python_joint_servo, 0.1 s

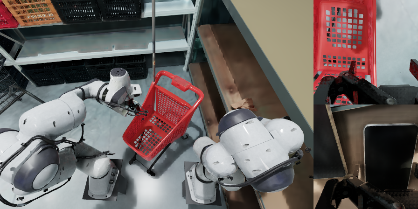R joints -52 -19 -17 -166 -17 151 34, 139 -628 638, -1 -8 -100, 100 0 -1, 88. L joints -24 -30 -1 -158 -2 127 2, 322 147 736, 0 0 -100, 48 88 0, 87. Camera -185 -49 1621, 53 3 -85, 4 -100 -1
right.servo_j([-0.905, -0.331, -0.294, -2.901, -0.301, 2.635, 0.598])
right.gripper.move(0.088)
left.servo_j([-0.416, -0.532, -0.022, -2.751, -0.028, 2.224, 0.042])
left.gripper.move(0.087)

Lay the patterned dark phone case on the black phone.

right.servo_j([-0.904, -0.331, -0.292, -2.900, -0.301, 2.633, 0.599])
left.gripper.move(0.088)
